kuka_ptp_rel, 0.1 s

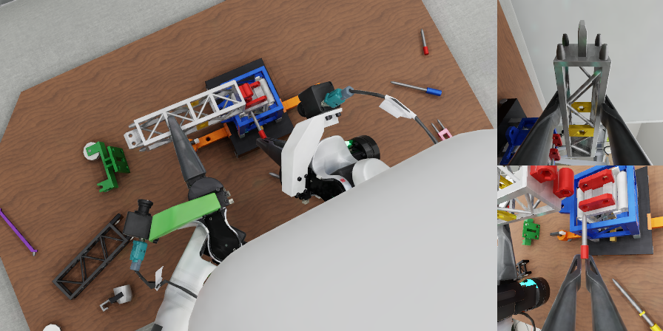R joints -6 -2 21 -18 28 -29 47, 278 -45 117, 69 34 -64, -4 -87 -49, 5. L joints -27 13 -56 9 -109 -8 -50, 328 54 152, 100 -5 1, -2 -6 100, 32. Camera 151 45 817, 15 -8 -99, -45 -89 0

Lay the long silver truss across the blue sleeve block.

R: GRIP(0.0)
L: PTP_REL {A1 -0.08, A2 -0.05, A3 0.03, A4 0.52, A5 -0.04, A6 -0.38, A7 0.20}
L: GRIP(0.0)
